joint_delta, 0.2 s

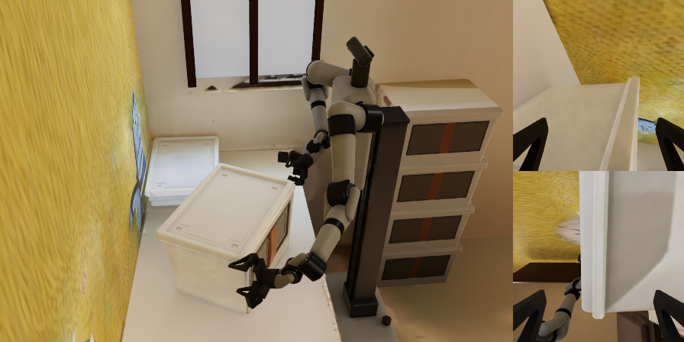R joints -14 67 -97 -129 105 -37 -36, 225 10 269, 70 72 -2, -1 -2 -100, 89. L joints -13 40 44 -52 62 78 -38, 458 525 271, 87 -39 -29, 22 -21 95, 89. Camera 504 1585 1381, -8 -82 -56, -100 10 0

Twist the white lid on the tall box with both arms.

R499496500500499501498500 L499498505498502503504500
